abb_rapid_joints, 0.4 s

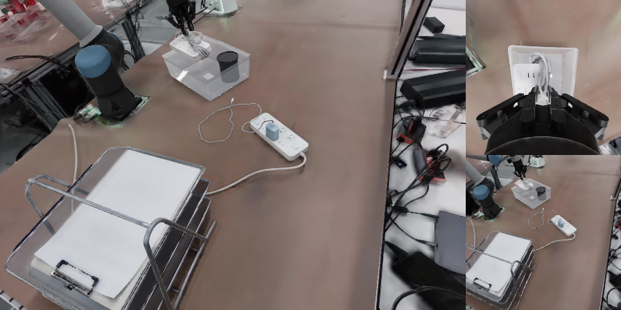R joints -150 -113 131 -115 -85 -126, 213 301 210, 5 13 -99, 40 91 14, 21. Camera 838 -541 624, -34 56 -76, 91 41 -11
MoveAbsJ [-150.1,-112.6,131.2,-115.1,-85.2,-126.0], vmax, fine, tool0;
g_MoveTo 20.7;

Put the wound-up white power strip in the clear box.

MoveAbsJ [-150.1,-107.7,138.3,-127.1,-85.2,-126.0], vmax, fine, tool0;
g_MoveTo 0.0;
